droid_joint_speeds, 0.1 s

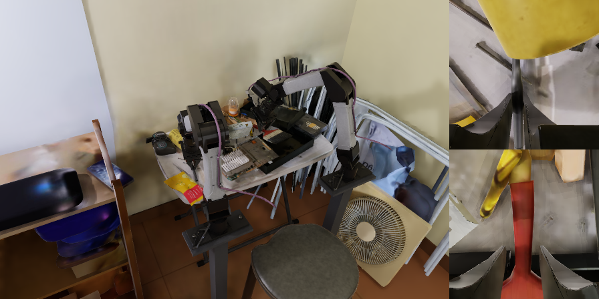R joints 24 109 77 -32 7 13, 387 -125 50, 45 7 -89, 17 -99 0, 32. L joints -7 97 55 -28 2 4, 322 250 16, 34 -8 -94, -19 -98 1, 10. Camera -639 590 930, 69 -35 -63, -45 -89 0

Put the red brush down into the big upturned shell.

[0.00, 0.02, -0.11, 0.21, 0.01, 0.00, 0.63, 0.00, -0.03, -0.05, 0.06, 0.00, 0.00, 1.00]
